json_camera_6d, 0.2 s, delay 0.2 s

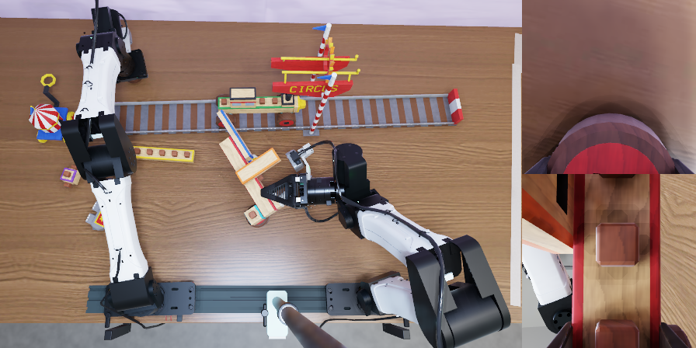R 14 42 785, -98 5 20, 20 15 97, 31. L -354 -278 1005, -9 -6 99, 97 -21 8, 51. Camera 912, 2 -28 -96
{"right": {"position": [0.014, 0.042, 0.785], "rotation": [-0.021, -0.988, 0.154, 0.201, 0.147, 0.968], "gripper": 0.031}, "left": {"position": [-0.354, -0.278, 1.005], "rotation": [-0.205, -0.976, -0.075, 0.974, -0.211, 0.079], "gripper": 0.051}}

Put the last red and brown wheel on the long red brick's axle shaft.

{"right": {"position": [0.014, 0.042, 0.785], "rotation": [-0.021, -0.988, 0.154, 0.201, 0.147, 0.968], "gripper": 0.000}, "left": {"position": [-0.346, -0.280, 0.959], "rotation": [-0.155, -0.981, -0.116, 0.984, -0.164, 0.065], "gripper": 0.010}}
